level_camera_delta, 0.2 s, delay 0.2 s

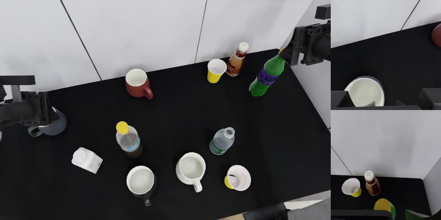R 377 500 423, -23 55 80, 96 1 27, 66. L -379 641 276, 19 79 58, 98 -16 -11, 36. Camera 749, 0 90 43, 100 0 0

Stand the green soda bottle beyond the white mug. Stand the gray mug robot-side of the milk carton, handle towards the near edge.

R492514513500498500499 L499526512500499502499
